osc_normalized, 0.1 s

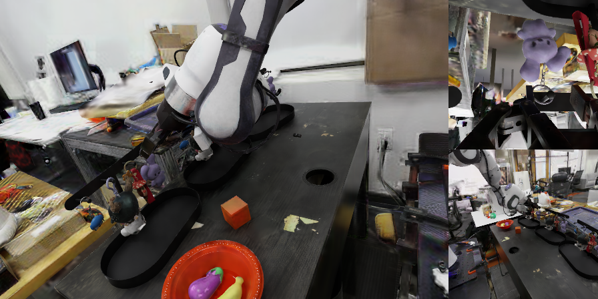R 751 165 186, 75 16 -64, -21 98 -1, 46. Camera 243 539 449, 54 -70 -46, -84 -50 -22

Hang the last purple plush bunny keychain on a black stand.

[-0.047, -0.006, 0.017, 0.000, 0.000, 0.000, -0.03]
